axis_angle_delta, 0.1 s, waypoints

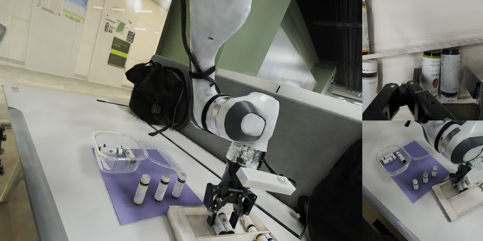R 576 -208 19, -10 -14 -98, -84 55 1, 63. Camera 127 -320 345, 76 61 -24, 65 -68 34

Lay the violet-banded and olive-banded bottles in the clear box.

position: 0.3 0.0 -0.1; rotation: -0.12 0.20 -0.97 0.6; gripper: 6.2
